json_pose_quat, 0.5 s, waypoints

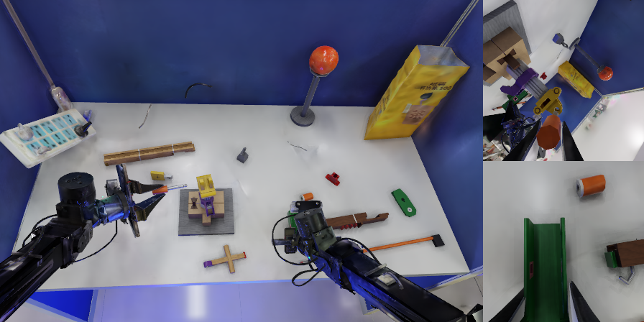R 289 -227 40, 53 -1 -85, 0 -100 1, 34. L 359 123 163, 52 -78 -36, 69 14 71, 16. Camera -2 9 853, 54 -10 -84, -6 -99 8
{"right": {"position": [0.289, -0.227, 0.040], "rotation": [0.005, 0.962, 0.004, 0.273], "gripper": 0.034}, "left": {"position": [0.359, 0.123, 0.163], "rotation": [0.567, 0.655, 0.499, -0.035], "gripper": 0.016}}

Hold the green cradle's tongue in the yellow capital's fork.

{"right": {"position": [0.289, -0.227, 0.066], "rotation": [0.003, 0.962, 0.005, 0.274], "gripper": 0.023}, "left": {"position": [0.359, 0.122, 0.162], "rotation": [0.569, 0.655, 0.496, -0.031], "gripper": 0.002}}
